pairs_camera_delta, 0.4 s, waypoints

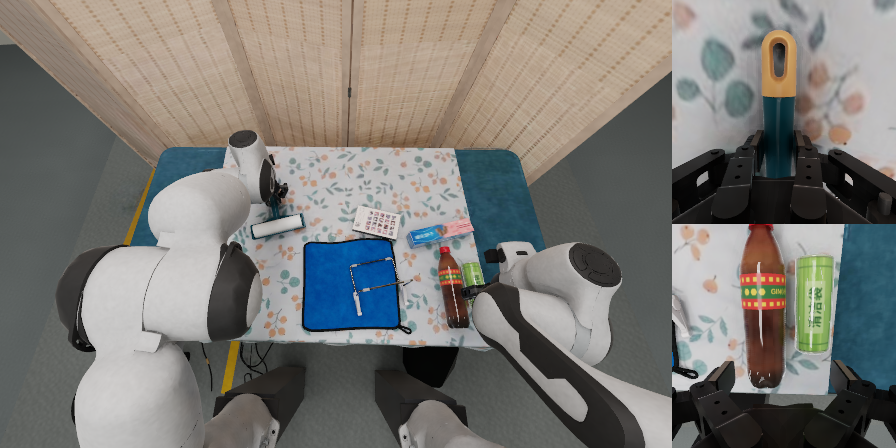R 379 185 688, 1 39 92, 100 -3 0, 85. L -222 -79 948, 1 39 92, 97 -24 9, 25. Camera 863, -2 -39 -92

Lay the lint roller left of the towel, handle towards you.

R: position x=-1 y=-1 z=+0 rotation rx=-0.1 ry=+0.1 rz=+0.0 grip=+1 | L: position x=+1 y=-8 z=-20 rotation rx=+0.0 ry=+0.3 rz=-0.4 grip=-25
